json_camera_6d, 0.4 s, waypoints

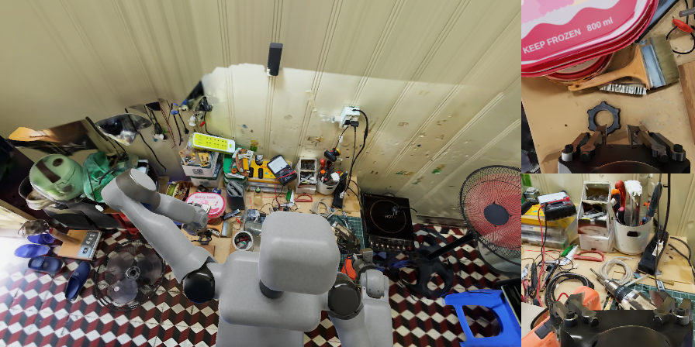R 368 284 1270, -17 -40 90, 98 -13 13, 88. L -272 320 1359, -2 48 88, 94 30 -14, 26. Camera 1416, 2 -47 -88
{"right": {"position": [0.368, 0.284, 1.270], "rotation": [-0.067, -0.906, -0.418, 0.983, -0.133, 0.130], "gripper": 0.088}, "left": {"position": [-0.272, 0.320, 1.359], "rotation": [0.334, -0.825, 0.456, 0.942, 0.303, -0.141], "gripper": 0.026}}

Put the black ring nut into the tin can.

{"right": {"position": [0.368, 0.284, 1.270], "rotation": [-0.067, -0.906, -0.418, 0.983, -0.133, 0.130], "gripper": 0.088}, "left": {"position": [-0.272, 0.343, 1.403], "rotation": [0.337, -0.823, 0.457, 0.941, 0.306, -0.143], "gripper": 0.027}}
